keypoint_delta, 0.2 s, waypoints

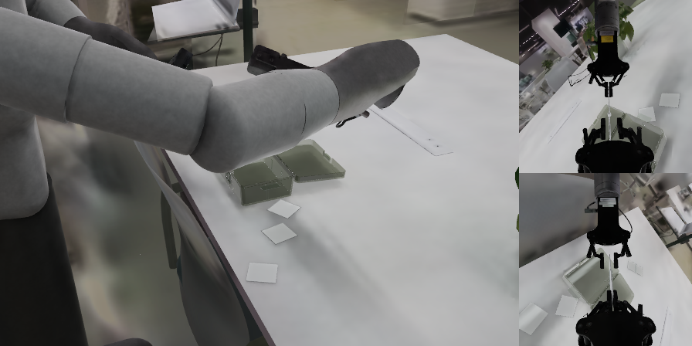R 46 450 934, -47 60 64, 33 -55 76, 1. L -18 464 969, 94 28 -20, -33 55 -77, 21. Camera 613, 0 51 86, 100 0 0

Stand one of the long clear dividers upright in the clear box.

R500500500502497503499502497 L505499500507488516493512483
